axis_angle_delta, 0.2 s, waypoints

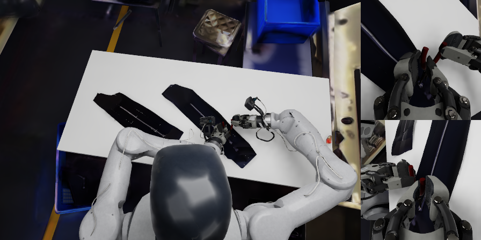R 434 -248 103, 16 90 -41, 73 -39 -56, 9. L 409 -206 90, 74 -44 -51, -8 -80 59, 9. Camera 74 6 1144, 34 0 -94, -2 -100 -1

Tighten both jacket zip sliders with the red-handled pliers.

right position: -0.6 -0.2 -0.8; rotation: 0.10 0.88 -0.46 0.4; gripper: 0.0
left position: -0.8 0.0 -0.4; rotation: -0.76 0.05 -0.65 0.4; gripper: 0.0
